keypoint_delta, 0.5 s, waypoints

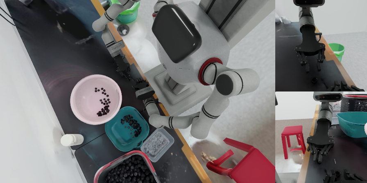R -66 1009 368, 45 50 -74, -86 0 -52, 23. L 10 1018 339, -29 47 84, 95 0 32, 8. Camera 1046, 0 97 25, 100 0 0

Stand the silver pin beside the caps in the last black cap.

R496494507495500497502500502 L495476496499521486507519490
